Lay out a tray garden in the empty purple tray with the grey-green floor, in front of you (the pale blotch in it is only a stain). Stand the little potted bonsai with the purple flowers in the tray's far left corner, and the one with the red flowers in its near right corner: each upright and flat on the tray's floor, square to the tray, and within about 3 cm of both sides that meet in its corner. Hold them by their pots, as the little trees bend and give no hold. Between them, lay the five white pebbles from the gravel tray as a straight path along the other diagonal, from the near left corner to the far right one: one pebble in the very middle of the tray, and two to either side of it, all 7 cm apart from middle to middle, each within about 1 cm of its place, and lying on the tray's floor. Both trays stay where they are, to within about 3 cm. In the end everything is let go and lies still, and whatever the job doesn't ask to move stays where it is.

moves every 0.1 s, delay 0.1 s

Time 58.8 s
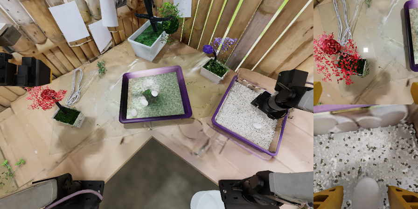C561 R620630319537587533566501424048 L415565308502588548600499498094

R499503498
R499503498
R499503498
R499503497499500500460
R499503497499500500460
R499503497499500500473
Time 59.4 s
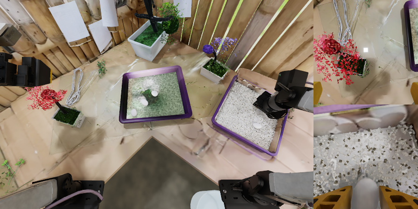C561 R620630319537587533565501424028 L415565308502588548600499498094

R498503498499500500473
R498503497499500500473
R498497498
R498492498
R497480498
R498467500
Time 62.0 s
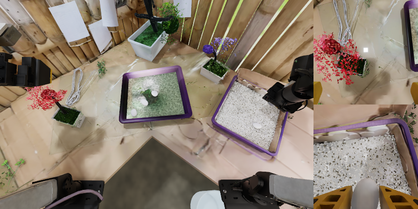C561 R619614317537587532565500424028 L415565308502588548600499498094

R492500503500497500490
R485500505500494500490
R468501510500488501490
R456502513500483501490
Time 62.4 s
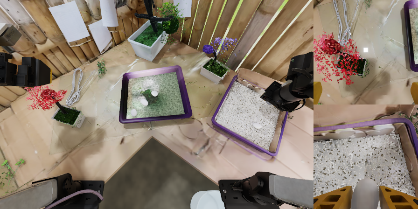C561 R616614319536587534568500427028 L415565308502588548600499498094

R440504517499477501490
R431507518498474501490
R426509519498471501490
R425509520498471501490
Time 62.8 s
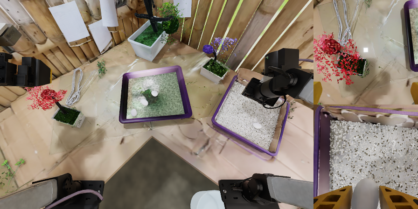C561 R599613324528586541582500443028 L415565308502588548600499498094

R425510522498470501490
R424511525497470501490
R423511525497469501490
R422510526497469501490
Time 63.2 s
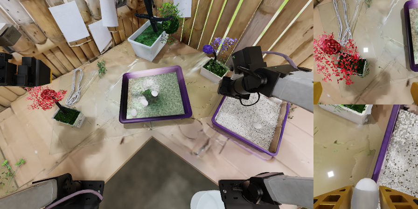C561 R570613332513586549597500475028 L415565308502588548600499498094

R421510525497468501490
R421511525498468501490
R421512524498467501490
R420513523497467500490
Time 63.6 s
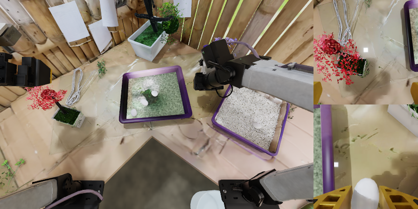C561 R545613341497586550600499507028 L415565308502588548600499498094

R420513522497466500490
R421514519496466500490
R432521516496470500490
R442528515496473500490
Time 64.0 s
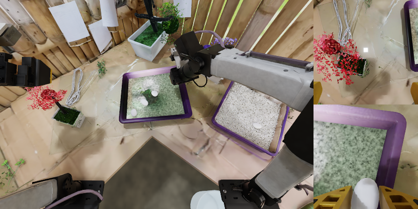C561 R519612349482586548593499537028 L415565308502588548600499498094

R462536509495481499490
R476542506495488499490
R487539502496493500490
R491533501497495501490
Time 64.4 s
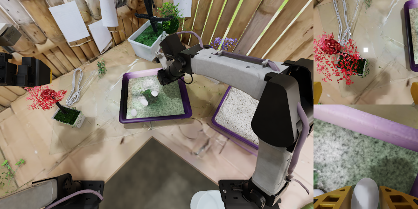C561 R508619353476587544586498551028 L415565308502588548600499498094

R494530498496495501490
R496533495495495500490
R498535493494496499490
R499534491494496499490
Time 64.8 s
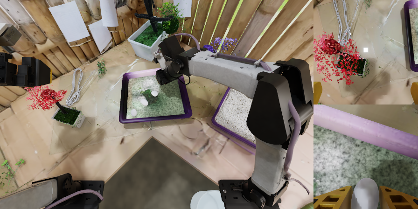C561 R506621356474585546585498552028 L415565308502588548600499498094

R500532490493496499490
R501531489493496498490
R500530490493496498490
R500530490493496498490
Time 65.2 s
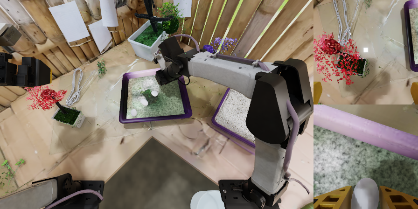C561 R506621356473585546585498552028 L415565308502588548600499498094

R501527491494497499490
R501517494496498500490
R500505498
hold
